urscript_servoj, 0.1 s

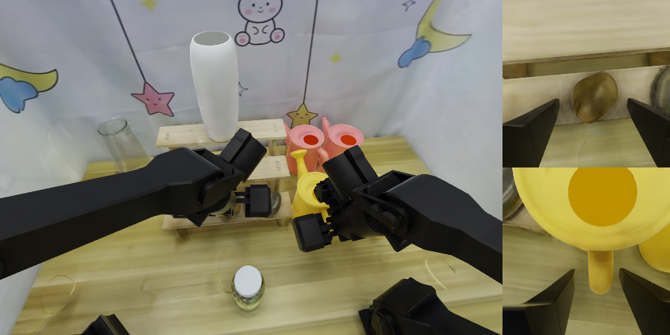R joints 21 52 31 -49 5 13, 181 -174 70, 35 5 -94, 14 -99 0, 45. L joints -45 83 52 -39 -15 -36, 252 41 88, 42 -5 -90, -11 -99 1, 72. Camera -12 13 532, 63 -7 -77, -12 -99 -1
servoj([0.3739, 0.9078, 0.5369, -0.8467, 0.0819, 0.2215]) # right
rq_move(122) # right
servoj([-0.7881, 1.4566, 0.9145, -0.6732, -0.2639, -0.6299]) # left
rq_move(40) # left

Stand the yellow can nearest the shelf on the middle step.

servoj([0.3709, 0.9174, 0.5250, -0.8235, 0.0806, 0.2183]) # right
rq_move(254) # right
servoj([-0.7468, 1.3508, 0.8871, -0.7490, -0.2889, -0.6549]) # left
